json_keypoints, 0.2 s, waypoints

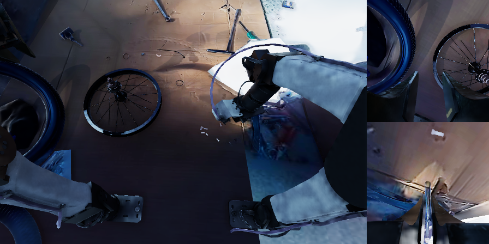R 311 -197 30, -9 18 -98, 90 43 0, 8. L 359 430 255, 43 25 -86, 49 -87 -1, 35. Camera 59 0 559, 39 3 -92, 4 -100 -1
{"right": {"points": [322.1, -218.5, 147.3, 298.9, -203.1, 29.8, 323.9, -191.2, 29.7]}, "left": {"points": [306.9, 399.8, 358.4, 372.6, 406.1, 254.4, 345.4, 454.1, 254.8]}}

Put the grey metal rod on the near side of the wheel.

{"right": {"points": [315.7, -220.4, 153.9, 295.9, -203.5, 36.4, 313.9, -194.8, 36.3]}, "left": {"points": [307.0, 399.8, 358.4, 372.7, 405.9, 254.4, 345.3, 454.3, 254.8]}}
